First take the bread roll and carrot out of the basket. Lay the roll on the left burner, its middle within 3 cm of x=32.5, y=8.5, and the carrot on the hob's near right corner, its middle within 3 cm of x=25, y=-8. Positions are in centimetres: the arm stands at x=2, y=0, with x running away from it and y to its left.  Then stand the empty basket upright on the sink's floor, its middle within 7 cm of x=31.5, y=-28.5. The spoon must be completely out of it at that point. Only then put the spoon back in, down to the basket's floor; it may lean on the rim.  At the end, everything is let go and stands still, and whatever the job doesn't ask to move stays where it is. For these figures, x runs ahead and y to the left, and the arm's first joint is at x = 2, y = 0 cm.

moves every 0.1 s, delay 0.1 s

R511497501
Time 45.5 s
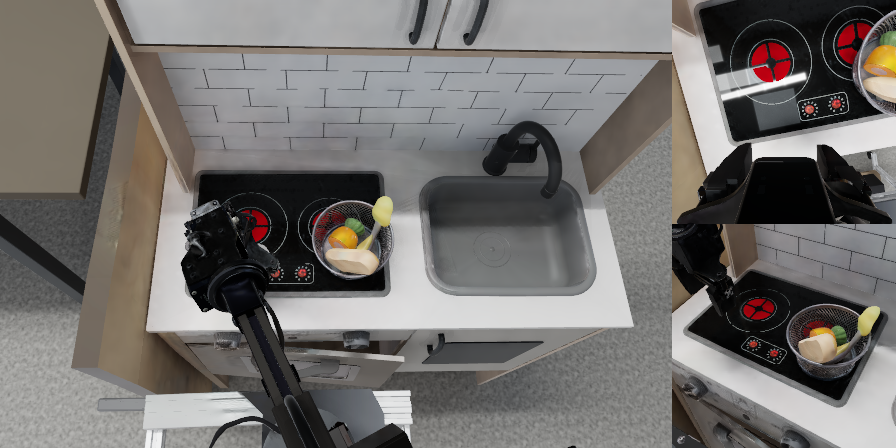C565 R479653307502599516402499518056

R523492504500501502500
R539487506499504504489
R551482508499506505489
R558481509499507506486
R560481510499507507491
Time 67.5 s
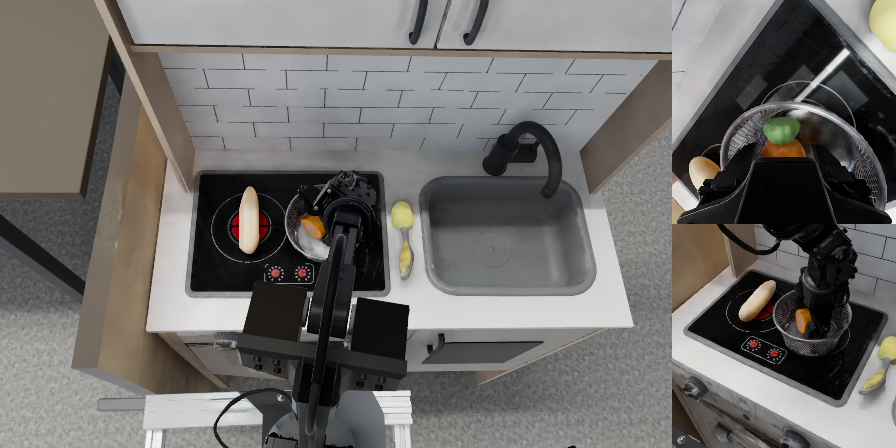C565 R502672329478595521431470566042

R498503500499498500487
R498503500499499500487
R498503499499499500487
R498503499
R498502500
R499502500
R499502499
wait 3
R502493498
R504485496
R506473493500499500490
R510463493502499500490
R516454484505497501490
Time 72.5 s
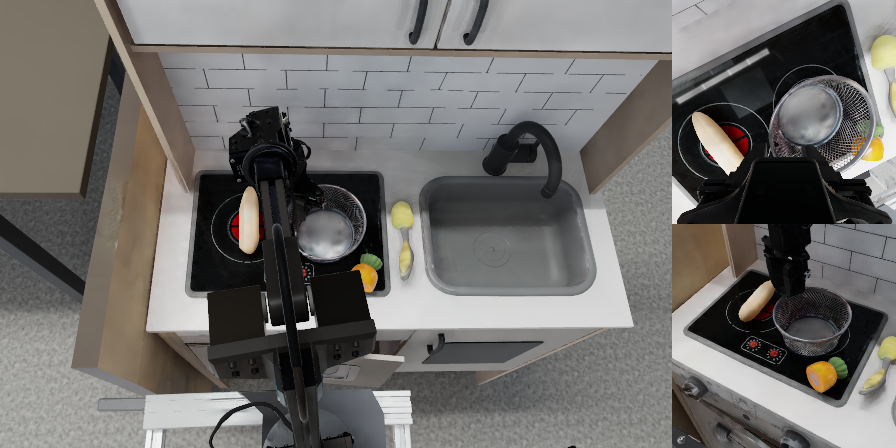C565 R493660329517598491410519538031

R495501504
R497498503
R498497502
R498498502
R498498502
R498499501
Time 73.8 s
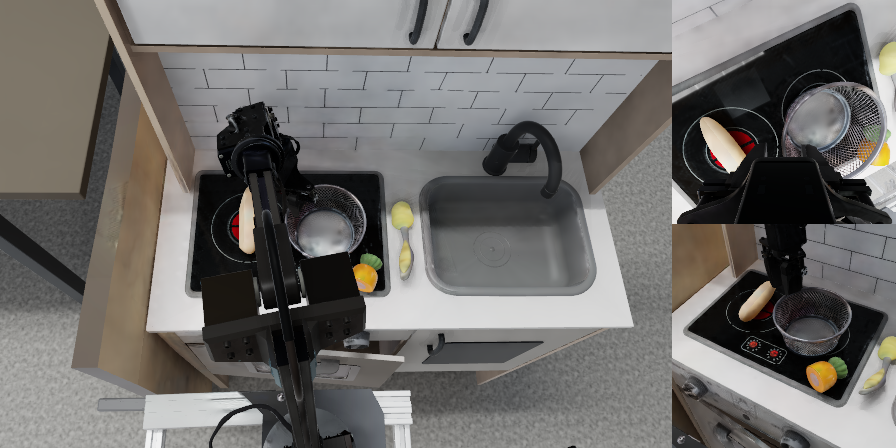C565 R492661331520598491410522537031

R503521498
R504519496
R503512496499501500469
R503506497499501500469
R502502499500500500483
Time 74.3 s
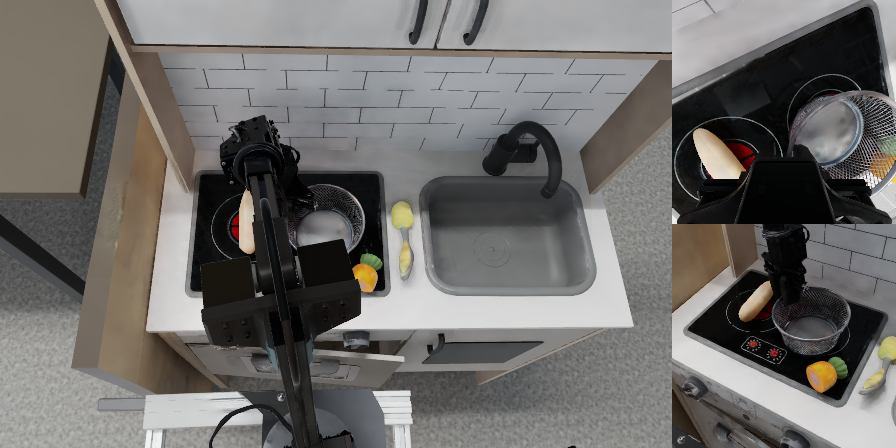C565 R492667331520598491410522537010

R501502499
R501503498
R501503498
R501503499
R501502499
R501502499
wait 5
R501493499
R501485500
R506475498499502500496
R510467498
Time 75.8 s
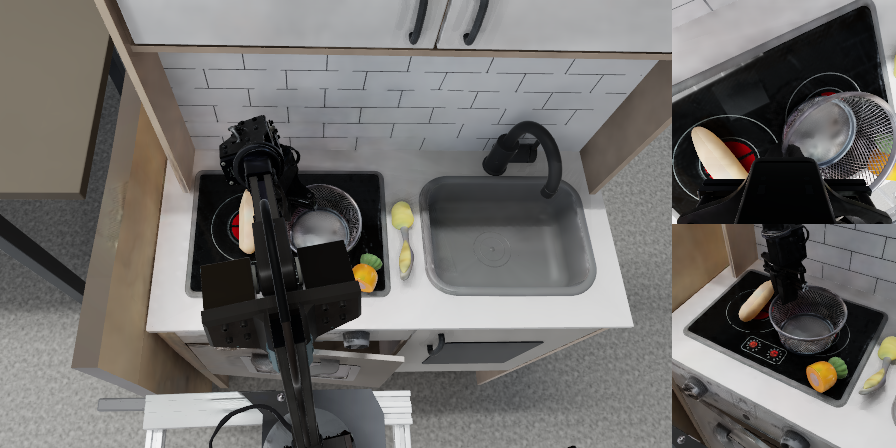C565 R493666330521597489410523536004

R527464498502504501496
R541465499503505501496
R555477498502507500496
R561487499502508500496
R563497500502509500496
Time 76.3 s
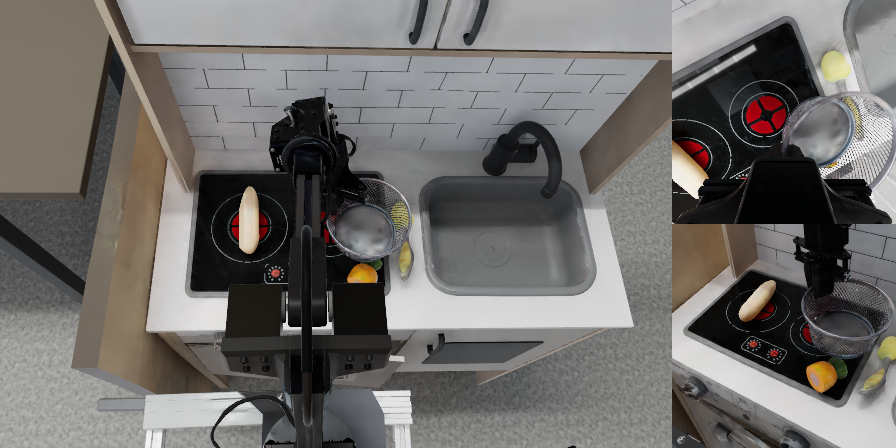C565 R510655328519597486412523541004

R564503503502509500496
R563512506502509499496
R561519507501509499496
R557526508500507500496
R554531510500507500496
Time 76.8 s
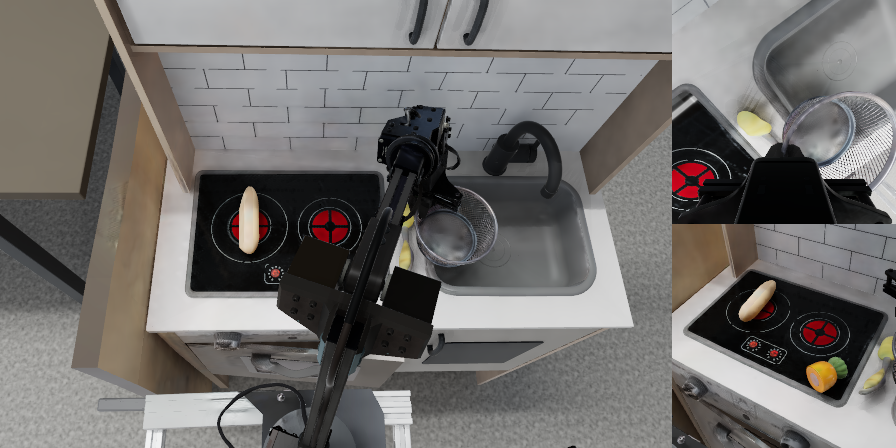C565 R540661330517598486418521553004

R543537509500506499496
R534540508500505499496
R519534505
R509527503
R504518502
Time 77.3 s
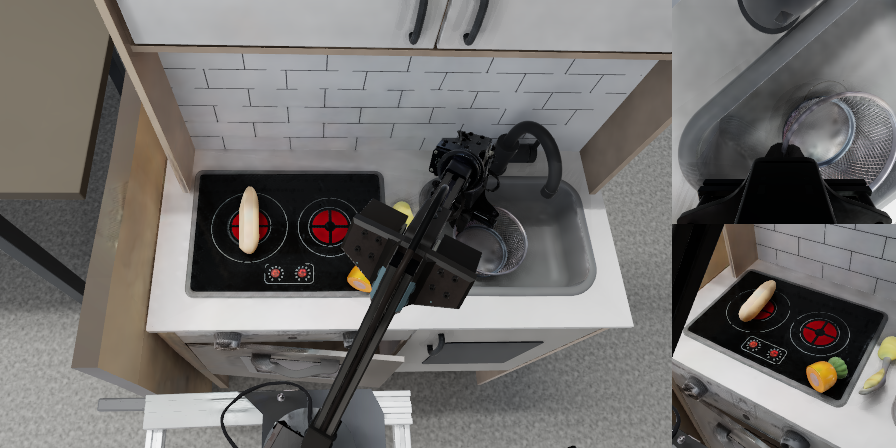C565 R555681334515598485422521558004

R503512502
R502506502500501500520
R501504501500501500520
R501503501500500500514
R502497502
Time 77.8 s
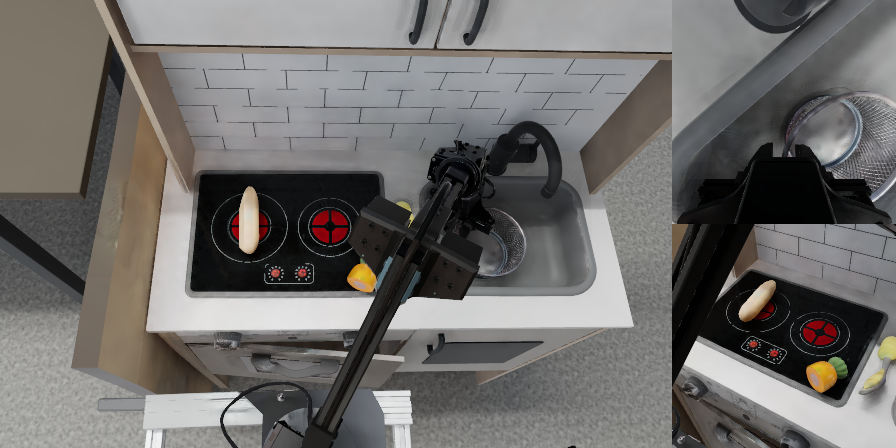C565 R556686334516598485422522559021

R501497502
R502497502
R501497501
R501498501
R501498501
R501498501
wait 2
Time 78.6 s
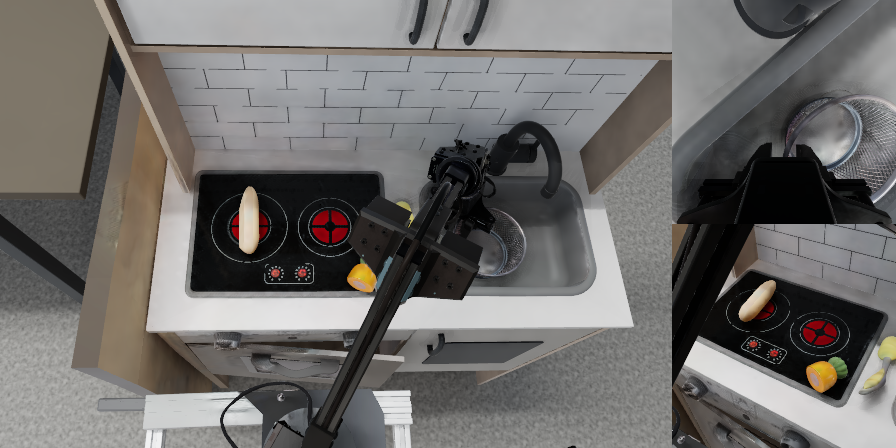C565 R556685334516598486422522559022

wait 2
R499493501
R497485502
R492475498495495504506
R487465496493490508506
R476466487489483514510
R467470477485478518507
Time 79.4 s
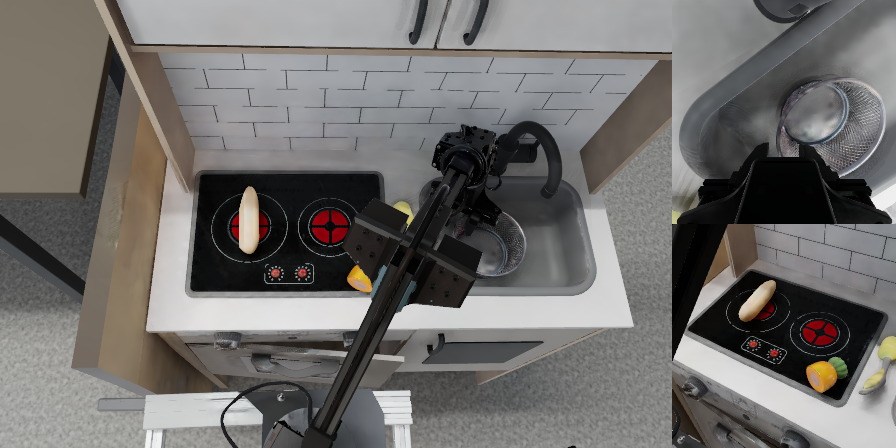C565 R553676331510597477415520548028

R458482475484478518507
R452491477484478518500
R458502484487484513500
R468506490492490508500
R482504494496495504500
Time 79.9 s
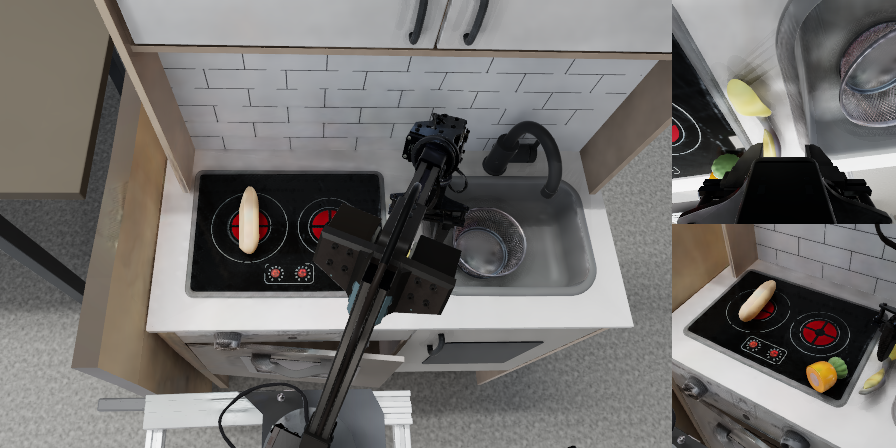C565 R536670323496590456401503515036

R492501496498498502500
R496500498
R497500498
R497500498
R496500498
R497500498
R498500499
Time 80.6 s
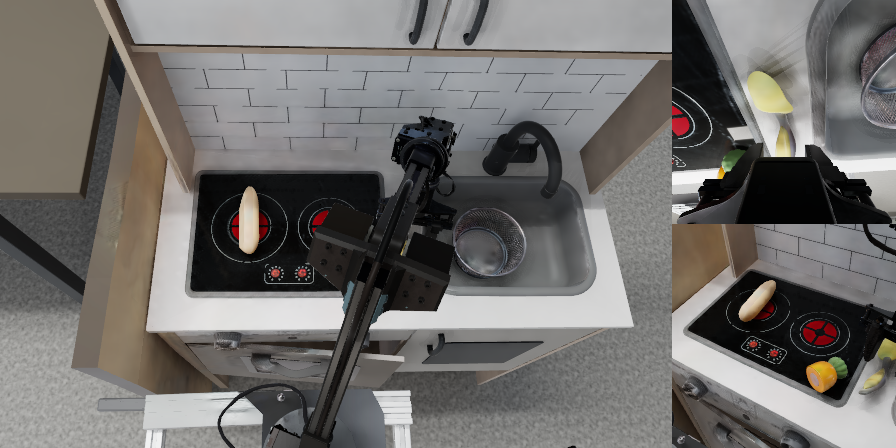C565 R533671322495588454401501512036

hold
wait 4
R500506496
R499513493
R499515493
R500514494
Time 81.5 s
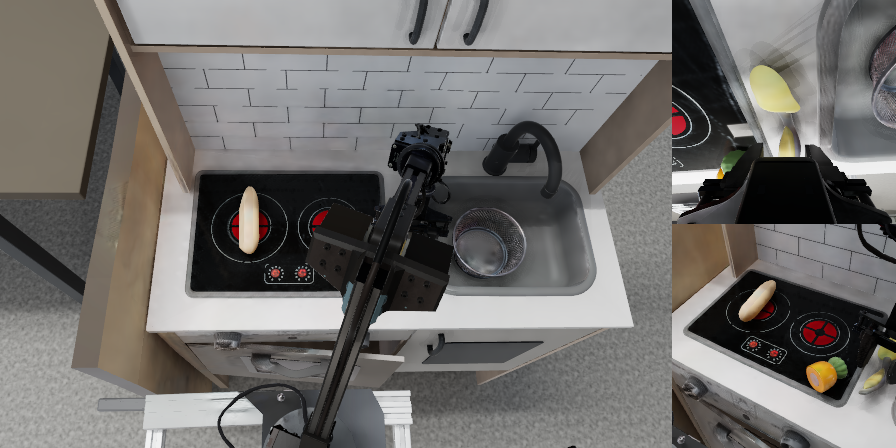C565 R532673319495588453401500511036

R500513494
R501511495
R501507498500501499470
R501506498500501500470
R501505498499500500482
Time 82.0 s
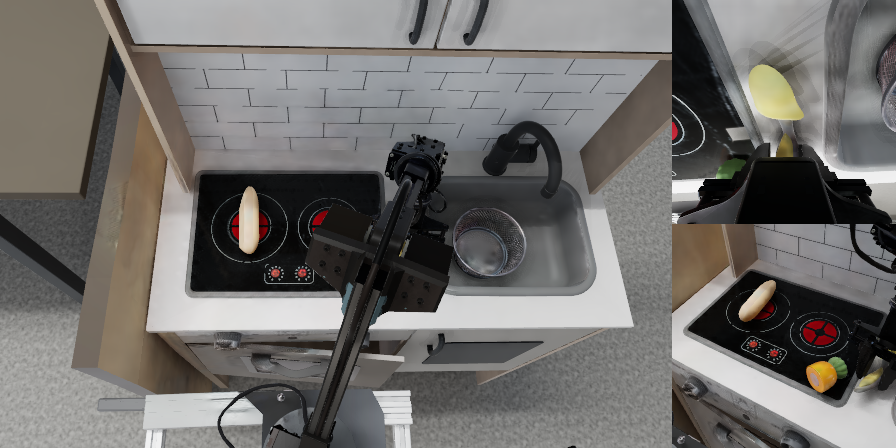C565 R531676318495589454401501511021

R501504499500500500490
R501504499500500500490
R501504499500500500490
R501503499
R501503499
R500503500
R500502500
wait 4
R501493500501501499490
R501485500
R511477505508504497490
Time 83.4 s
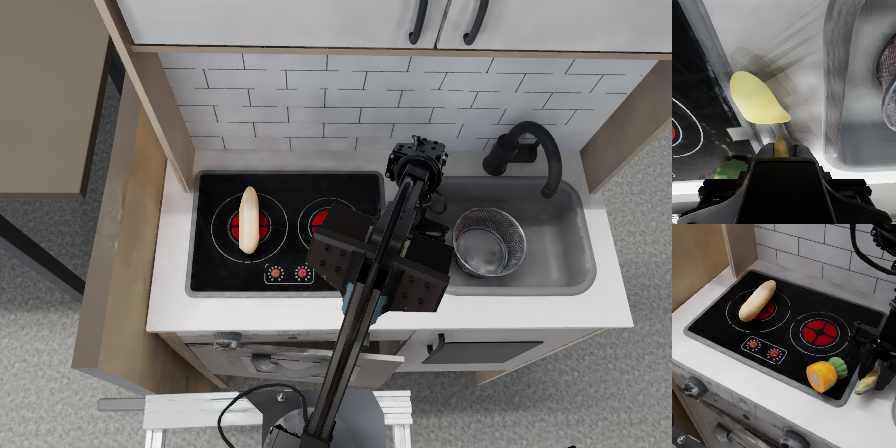C565 R531676318495589454401501512018

R522472509515507494490
R538474515525511490490
R550480519532514488490
R554492518535516487490
R555502517536517487490
